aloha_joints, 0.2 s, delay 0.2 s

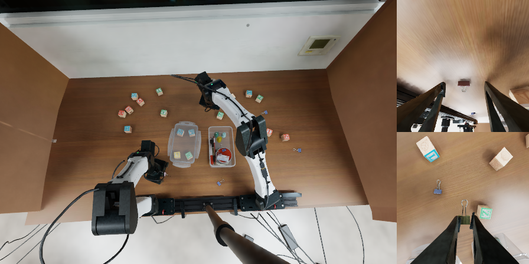R joints 26 139 126 -64 13 47, 486 -52 91, 28 -9 -95, -37 -93 -2, 18. L joints -1 81 27 -42 15 -68, 152 204 16, -10 -26 -96, 93 -36 0, 63. Camera 15 41 918, 36 -2 -93, -5 -100 0
[-0.012, 1.407, 0.475, -0.735, 0.257, -1.183, 0.66, 0.448, 2.428, 2.194, -1.114, 0.222, 0.816, 0.18]

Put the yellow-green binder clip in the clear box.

[-0.012, 1.407, 0.475, -0.735, 0.257, -1.183, 0.66, 0.486, 2.106, 1.795, -1.002, 0.229, 0.868, 0.04]
